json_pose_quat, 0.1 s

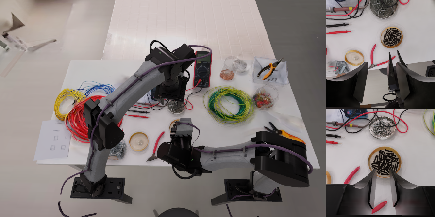R 219 -20 65, 94 5 -35, 4 -100 -2, 26. L 295 17 187, 22 -8 -97, -20 -98 4, 55. Camera -99 26 843, 49 3 -87, 2 -100 -2
{"right": {"position": [0.219, -0.020, 0.065], "rotation": [0.020, -0.822, -0.011, -0.570], "gripper": 0.026}, "left": {"position": [0.295, 0.017, 0.187], "rotation": [0.032, 0.988, -0.097, 0.115], "gripper": 0.055}}

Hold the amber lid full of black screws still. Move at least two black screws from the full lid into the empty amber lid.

{"right": {"position": [0.220, -0.024, 0.059], "rotation": [0.006, -0.823, -0.020, -0.568]}, "left": {"position": [0.289, -0.004, 0.159], "rotation": [0.032, 0.991, -0.100, 0.078]}}
